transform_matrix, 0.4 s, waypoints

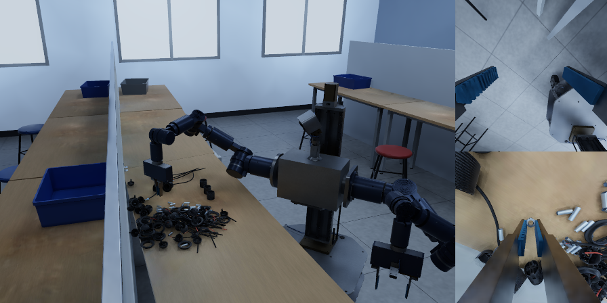R 430 -652 46, -1 0 -100, 13 99 0, 12. L 469 436 -39, 11 2 -99, 2 -100 -2, 92. Base. Head -58 32. Camera 1685 486 871, -81 -48 -34, -51 86 0
right matrix: -0.991 0.130 -0.005 0.430 0.130 0.991 0.003 -0.652 0.006 0.002 -1.000 0.046; gripper: 0.012
left matrix: 0.994 0.019 0.108 0.469 0.016 -1.000 0.023 0.436 0.108 -0.021 -0.994 -0.039; gripper: 0.092
base: 0.000 0.000 0.000
head: -1.011 0.559

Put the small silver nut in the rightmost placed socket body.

right matrix: -0.994 -0.097 -0.045 0.315 -0.102 0.988 0.116 -0.592 0.033 0.120 -0.992 0.084; gripper: 0.006
left matrix: 0.994 0.020 0.109 0.469 0.017 -1.000 0.022 0.436 0.109 -0.020 -0.994 -0.039
base: 0.000 0.000 0.001
head: -1.009 0.556
